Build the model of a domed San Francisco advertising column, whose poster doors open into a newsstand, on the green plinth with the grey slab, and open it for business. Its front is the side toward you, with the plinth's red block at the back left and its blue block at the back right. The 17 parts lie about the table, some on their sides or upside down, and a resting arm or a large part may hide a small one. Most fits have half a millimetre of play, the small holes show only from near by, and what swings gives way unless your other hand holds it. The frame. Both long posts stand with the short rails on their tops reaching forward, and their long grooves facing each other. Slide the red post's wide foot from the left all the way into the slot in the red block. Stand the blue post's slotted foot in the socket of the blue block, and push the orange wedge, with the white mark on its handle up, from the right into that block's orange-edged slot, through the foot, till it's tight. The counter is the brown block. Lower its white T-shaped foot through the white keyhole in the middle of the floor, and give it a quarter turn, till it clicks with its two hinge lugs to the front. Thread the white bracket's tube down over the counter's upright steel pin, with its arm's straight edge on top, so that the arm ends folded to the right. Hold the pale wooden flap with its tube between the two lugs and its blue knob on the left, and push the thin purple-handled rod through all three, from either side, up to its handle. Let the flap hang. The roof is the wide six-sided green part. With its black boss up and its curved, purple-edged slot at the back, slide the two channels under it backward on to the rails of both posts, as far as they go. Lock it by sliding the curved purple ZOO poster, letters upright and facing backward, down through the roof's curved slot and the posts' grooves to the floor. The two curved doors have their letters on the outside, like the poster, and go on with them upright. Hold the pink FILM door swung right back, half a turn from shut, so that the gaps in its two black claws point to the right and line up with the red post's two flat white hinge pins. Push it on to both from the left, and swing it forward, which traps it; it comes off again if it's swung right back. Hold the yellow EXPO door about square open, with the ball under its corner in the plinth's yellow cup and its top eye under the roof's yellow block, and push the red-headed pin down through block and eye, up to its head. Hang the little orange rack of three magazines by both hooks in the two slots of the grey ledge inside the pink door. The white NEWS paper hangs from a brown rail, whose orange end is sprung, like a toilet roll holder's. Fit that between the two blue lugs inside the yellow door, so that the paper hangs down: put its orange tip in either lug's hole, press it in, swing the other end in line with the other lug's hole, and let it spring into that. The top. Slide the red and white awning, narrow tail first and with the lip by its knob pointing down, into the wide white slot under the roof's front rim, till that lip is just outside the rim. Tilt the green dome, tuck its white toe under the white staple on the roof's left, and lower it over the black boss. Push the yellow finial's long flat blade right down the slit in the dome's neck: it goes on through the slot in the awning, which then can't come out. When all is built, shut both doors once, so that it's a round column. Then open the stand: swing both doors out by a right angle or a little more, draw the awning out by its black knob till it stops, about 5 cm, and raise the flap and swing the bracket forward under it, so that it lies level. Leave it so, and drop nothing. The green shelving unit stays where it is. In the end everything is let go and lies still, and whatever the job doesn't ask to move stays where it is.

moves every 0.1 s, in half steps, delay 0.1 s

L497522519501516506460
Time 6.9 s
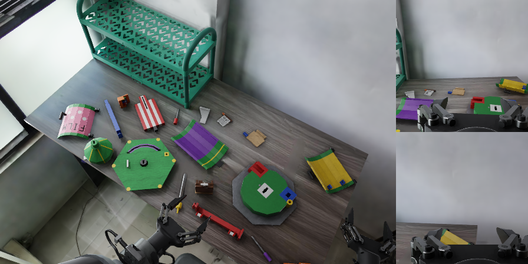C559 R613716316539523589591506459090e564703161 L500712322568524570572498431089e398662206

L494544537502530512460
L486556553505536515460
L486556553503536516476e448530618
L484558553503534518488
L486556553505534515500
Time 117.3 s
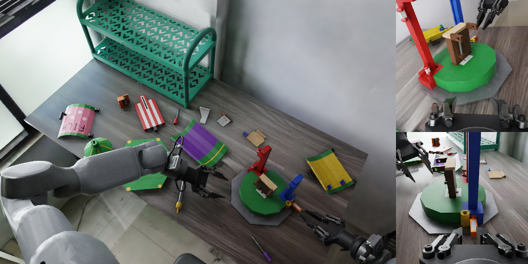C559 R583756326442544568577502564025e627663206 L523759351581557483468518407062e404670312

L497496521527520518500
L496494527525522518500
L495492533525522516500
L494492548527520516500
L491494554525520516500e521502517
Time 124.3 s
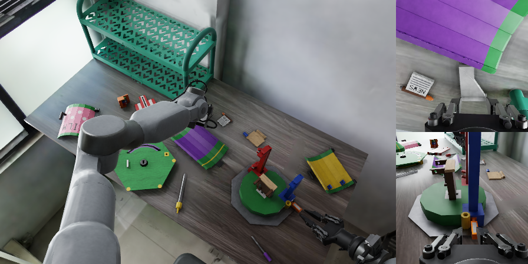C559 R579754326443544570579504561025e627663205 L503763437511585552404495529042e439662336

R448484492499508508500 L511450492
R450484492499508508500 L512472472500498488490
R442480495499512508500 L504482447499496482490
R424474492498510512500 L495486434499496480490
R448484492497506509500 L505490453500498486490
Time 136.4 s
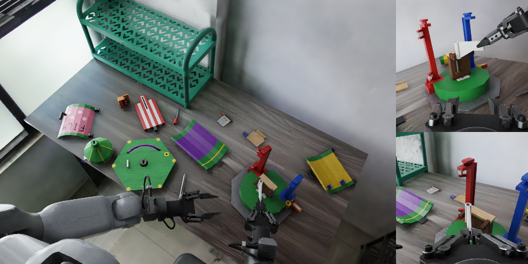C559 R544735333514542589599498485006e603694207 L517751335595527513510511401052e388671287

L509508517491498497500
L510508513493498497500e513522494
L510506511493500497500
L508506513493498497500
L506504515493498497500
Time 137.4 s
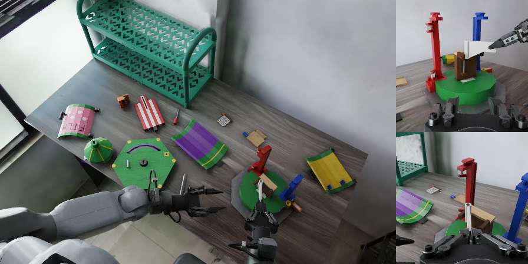C559 R544735333514542590599498485006e604694207 L521753339596524512512500401052e392677287

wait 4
R503502504502498500495
R507506507
R511508508502500500495
R507504507
R503502504
hold
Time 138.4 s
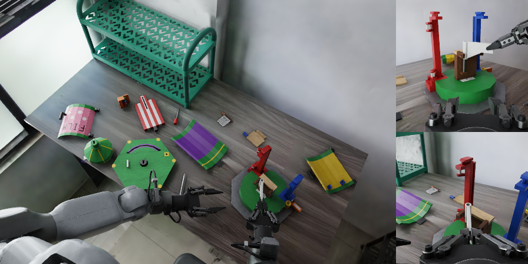C559 R545737334514541590599498486006e604694207 L521753339596524512512500401052e392677287

hold
hold
hold
R498498502
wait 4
R498502500
R498506500
R500510500
R500510500
R500510498
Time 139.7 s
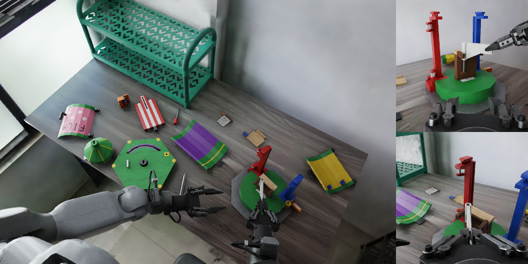C559 R546738334514541590599498486006e604694207 L521753339596524512512500401052e392677287

R498510498
R498508498
R498506498
hold
hold
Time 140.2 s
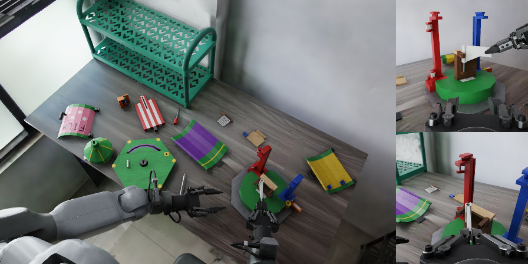C559 R545739334514541590599498486006e604694207 L521753339596524512512500401052e392677287

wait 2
R500506498
R502512498
R502512498
R502512498
R502514500
R500512498
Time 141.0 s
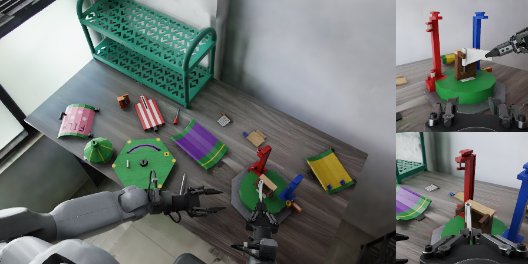C559 R545741334514541590599498486006e603694207 L521753339596524512512500401052e392677287

R500512498
R502514500
R502514500
R502512500
R500514498
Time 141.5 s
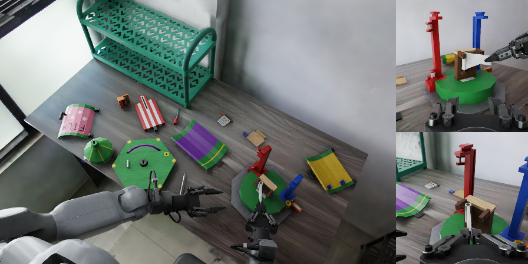C559 R545744334514541590599498486006e603695207 L521753339596524512512500401052e392677287

R500512498
R500508498
R502504498
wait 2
R506502501500484500495
R512502502500468498495
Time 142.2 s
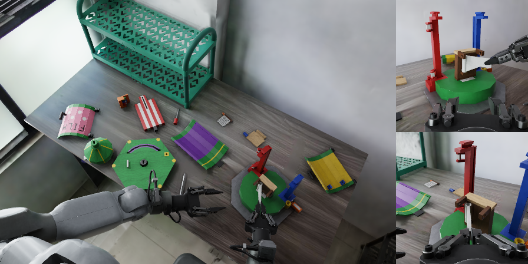C559 R545746334512541591599498488006e604694206 L521753339596524512512500401052e392677287

R522500500499462496495
R524498498498464498495
R524498500498464498495
R525498502499464496495
R523498504499464496495
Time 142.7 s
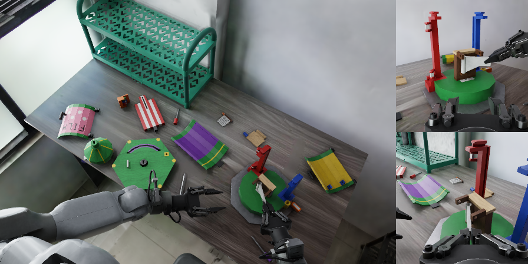C559 R550746334479541589597497524006e618679203 L521753339596524512512500401052e392677287

R523498506497464496495
R521498507498468498495
R519498507500472498495e513478506
R515498506500478498495e507488507
R515498508500478498495
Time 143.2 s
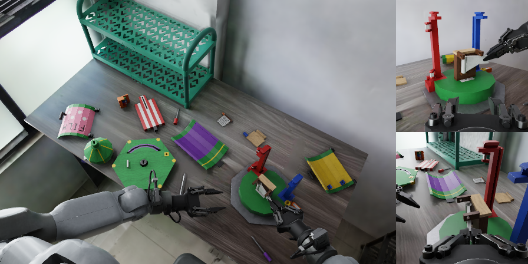C559 R554746335456543579587496550006e623671204 L521753339596524512512500401052e392677287

R515498508500474498495
R515498508500478498495
R511498506500490498495
R507500503
hold
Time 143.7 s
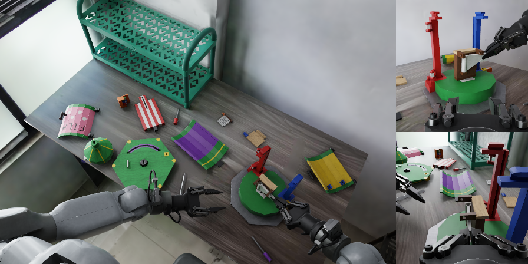C559 R556745336446543572579496562006e624669207 L521753339596524512512500401052e392677287

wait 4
R502500502500500500514
R502500502500500500507
hold
hold
hold
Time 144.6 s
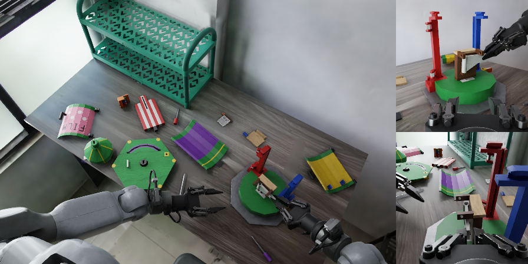C559 R557745336446544572579496562013e625668207 L521753339596524512512500401052e393678288

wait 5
R507492491 L512500526497494509500
R513486480 L525500555492488515500
R522484476 L535488565492488515500
R530480471 L535488565493486517500
R535474466 L535490565493484517500
R535476466 L536488557494488513500
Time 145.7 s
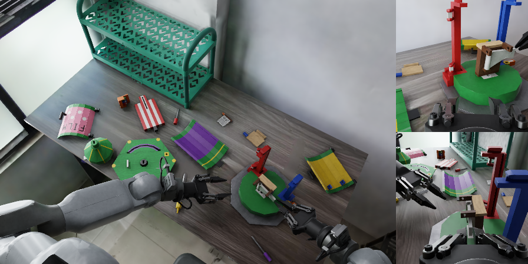C559 R559742330445543571578496562013e626665202 L526755353589540520523496403052e397679292

R523488482 L534490559493486517500
R511496494 L533496566491484522500
R504498499 L532488549494488513500
L531490552494486515500e548528521
R504498499 L528502558489484522500
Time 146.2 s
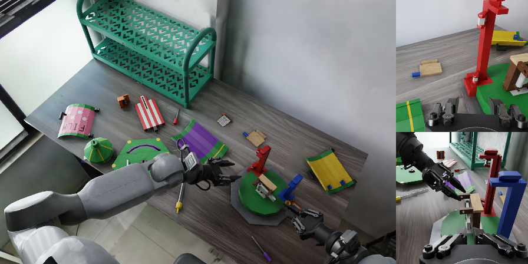C559 R563740327446544572578496562013e628662198 L533755368576558527538493408052e408686299

L528488550494488513500
L523490553494488515526
L523502557491484522526
L531490554494486515518e551480565
L527494554494488513505e537430603
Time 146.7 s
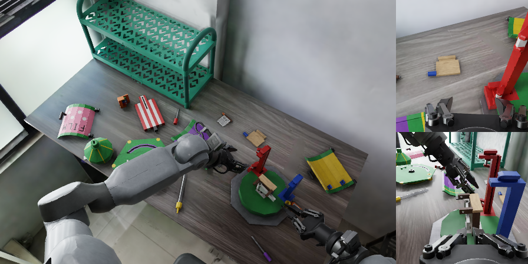C559 R563739327446544572578496562013e628662198 L540754380564570531549493413075e421688308

L516504562493488519500
L517496566497488521500
L515500552497490517500e557430574
L515502540496494513500
L508500539498494511500
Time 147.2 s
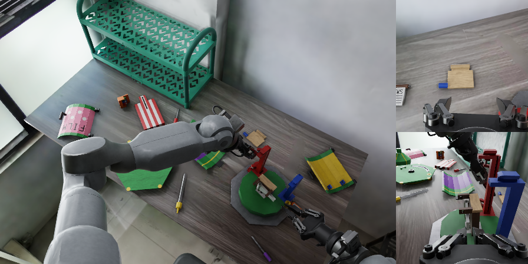C559 R563739327446544572579496562013e628662198 L546754392551580532558495419077e433672329

L507500529499494508500
L505500521499496506500
L505502517499498506500e526470522
L503500520499496506500e524470521
L503498520
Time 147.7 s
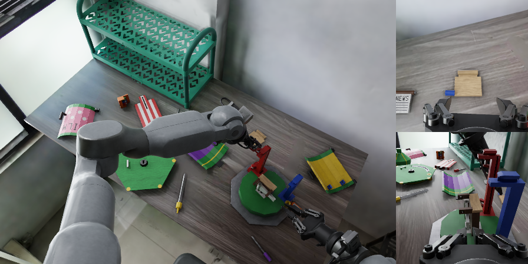C559 R563739327446544572579496562013e628662198 L548755398544584532562497421077e442665336

L505498517499498504500
L502502514
L504498510
L498500502e505486507
L498500500e503486506
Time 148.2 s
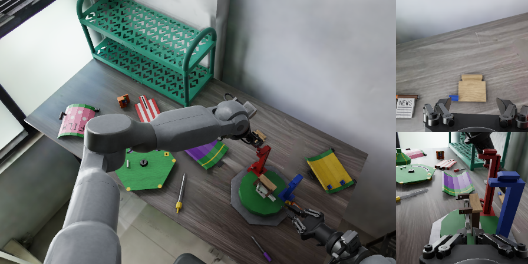C559 R563739327446544572579496562013e628662198 L549755400542585531563498422077e446662338

L499498504
hold
hold
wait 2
L508518511500498500500
L515534520
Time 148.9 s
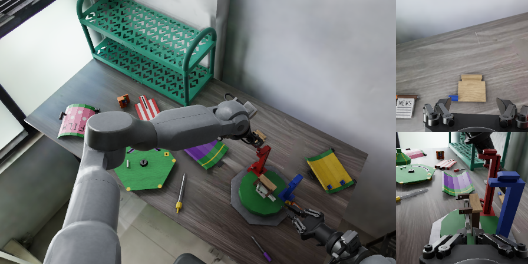C559 R563739327446544572579496562013e628662198 L549755401542585532563498422077e447660339

L515540518500498498500
L506536515e534490507
L500528510e526482510
L504516512
L506514509
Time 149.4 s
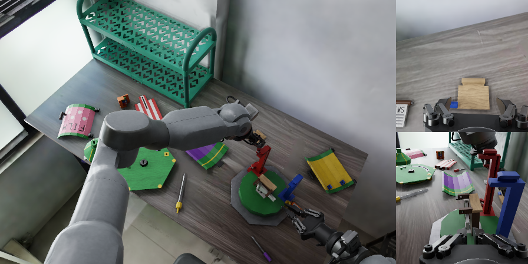C559 R563739327446544572579496562013e628662198 L553762405543585532564497423077e455660340

L505516505
L503518504e521490505
L504520501e523486504
L503514508
L503508508
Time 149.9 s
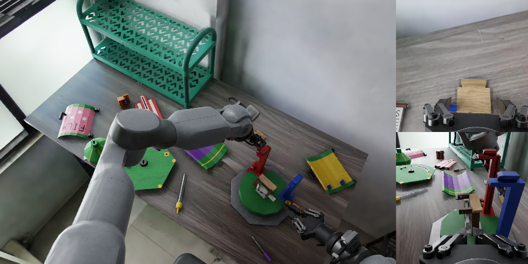C559 R563739327446544572579496562013e628662198 L554766406543585532563497423077e459659340

L500506502
L500504500
L502504498
L501504496
L499504496
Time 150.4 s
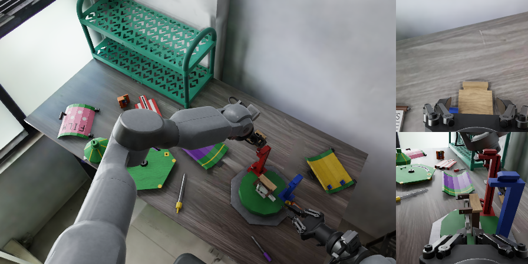C559 R563739327446544572579496562013e628662198 L554766407543585532564497423077e461659340

L499504496
L499504496
L499504496
L499504496
L499502496
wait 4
L498502500500500500460
L500502500500500500460
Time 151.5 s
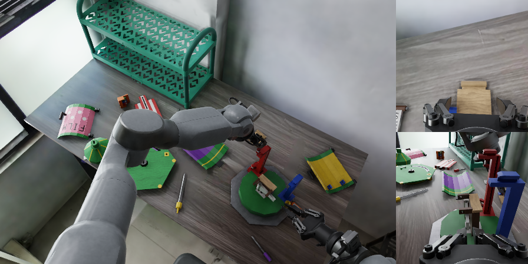C559 R563739327446544572579496562013e628662198 L555767407543585532563497423072e461659340

L500500500500500500460
L500500500498500500460
L500500500498500500460
L498500502500500500460
hold
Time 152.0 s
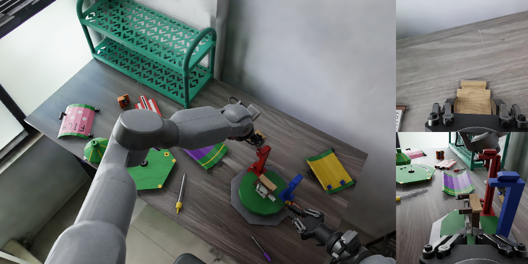C559 R563739327446544572579496562013e628662198 L555767407543585532563497423056e461659340

hold
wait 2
R500514474500500502517 L500472500
R498526448503502504517 L500444500
R499540433501502504513 L507428503
R499542429501502508500 L512454500
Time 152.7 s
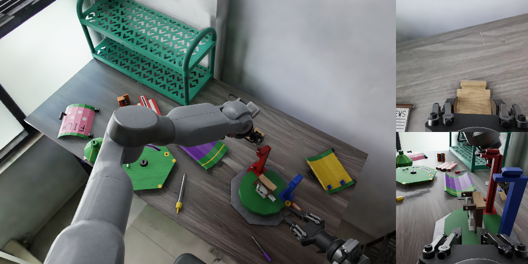C559 R563742320445540573579496561029e627662193 L553759407542585532564498423056e458656341

R501540431506504511500 L508484497e506472509
R501546431504506512500 L504498497e511472508
R501548429502506510500 L503494504500502502460
R499544429504504510500 L506496499500502500471
R499544431501504508500 L504496501500500500485
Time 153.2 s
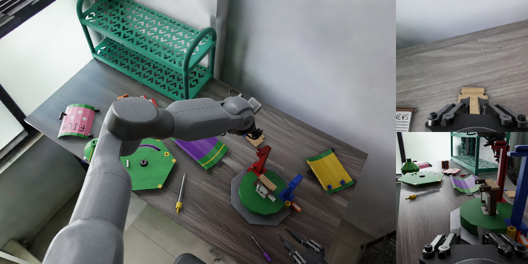C559 R562748307444530577581500558030e626663186 L554757407542585531563497423009e458651343

R500500500500500500500 L500500500
R500500500500500500500
R501490504
R497516484
R499508494
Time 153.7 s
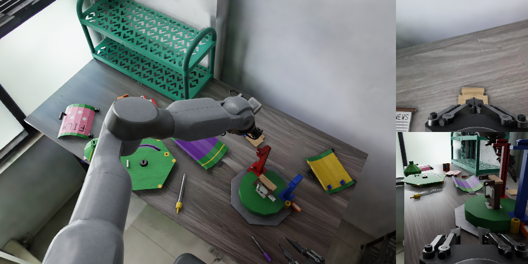C559 R562750302444528578582501558030e625663183 L554757407542585531563497423000e458651343

R500504498
R500504498
R500504498 L500502500500500500540
R500504498 L500506500500500500540
L500508498500500500540
L499512496500500500540e513488504
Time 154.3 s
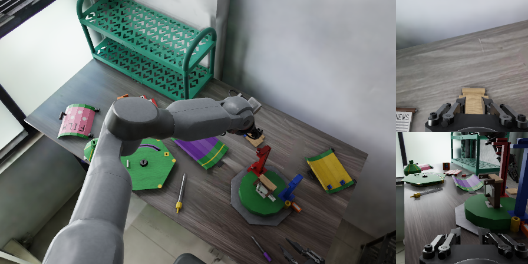C559 R562751302445528578582501558030e625663183 L554758407542585532564497423040e458651343

L501512496500500500539e515484504
L500506502500502502526
L501508504500500500511
L500514502
L500522498
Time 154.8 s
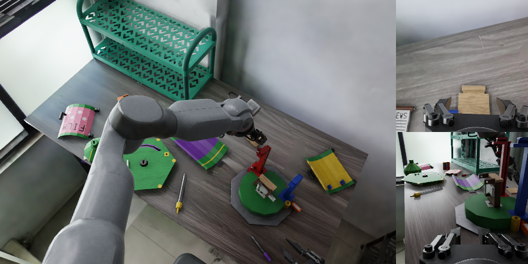C559 R562751302445528578582501558030e625663183 L553761407542585532564497423078e461650343

L501524496
L500516498e518494501
L500514500e518490501
L501510504
L503508504
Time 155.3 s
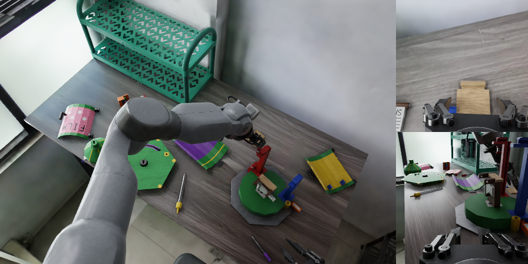C559 R562751302445528578582501558030e625663183 L553765406542585531564497423078e463650343

L502512500
L501516496
L499514496
L502508498
Le508494501
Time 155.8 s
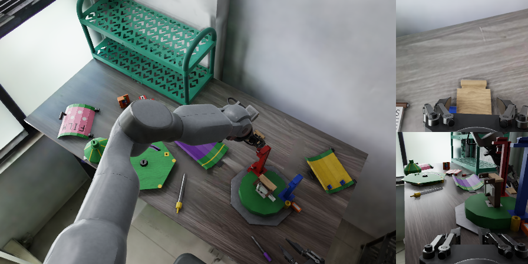C559 R562751302445528578582501558030e625663183 L553767406542585531564497423078e464651342

Le508492501
hold
L503494504
L504496501
L504496501
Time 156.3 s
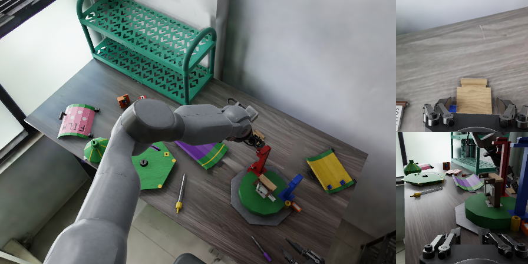C559 R562751302445528578582501558030e625663183 L553768406542585531564497423078e465651343

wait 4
L500500500500500500460
L500500500500500500460
L500500500500500500460
L500500500500500500460
L500500500500500500460
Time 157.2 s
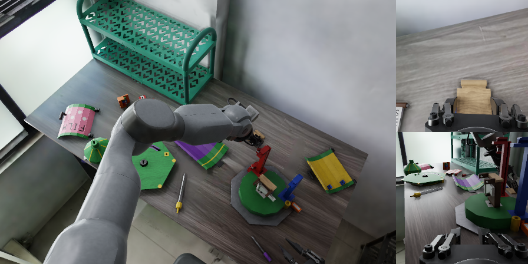C559 R562751302445528578582501558030e625663183 L554768406542585531564497423057e465650343

L500500500500500500460
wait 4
R500510478 L500470500
R499522458 L500440500
R502530449498502502500 L502430502502502500490
R504532447 L504462497
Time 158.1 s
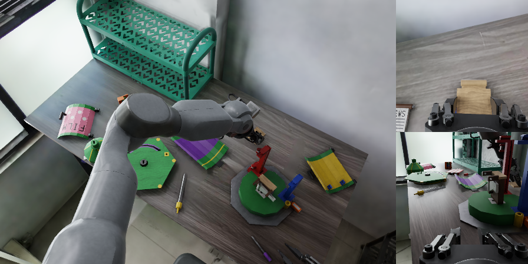C559 R562753297444527579582501558030e625663181 L553760407542585532564497423057e463647344

R502530449 L503492493
R502528451500502502500 L499502496
R503516471e488508478 Le511486502
R502516475e488508478 Le512484502
R503510479
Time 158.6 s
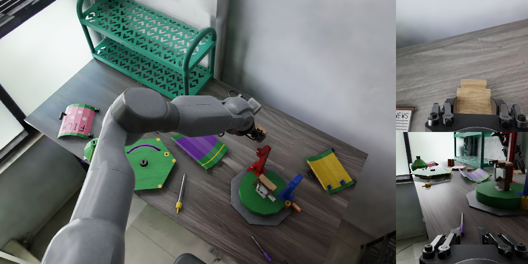C559 R562759287445526579582502557030e623664178 L554758406542585531563497423057e462643345

R502512477
R505510481
R504508485
R503508483
R502506486e491506481 Le512486502
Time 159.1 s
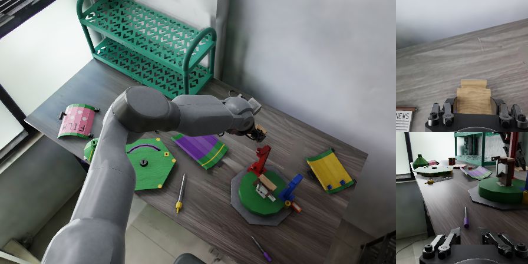C559 R562761283445526579582502557030e622665175 L553758406542585532563498422057e463642345

R504508485e489508480 Le514484502
R504506489
R501502494
hold
R502496502
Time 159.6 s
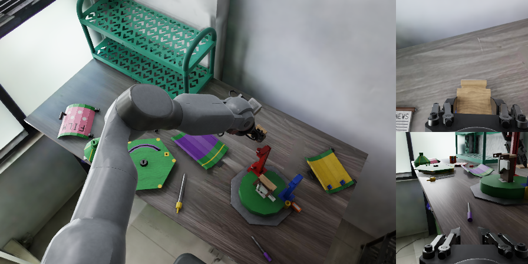C559 R562763280445526579582502557030e620666173 L554757406542585532563498422057e464640345

R502496502
R502496502
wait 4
R489506520500502502500
R480510538
R472510543
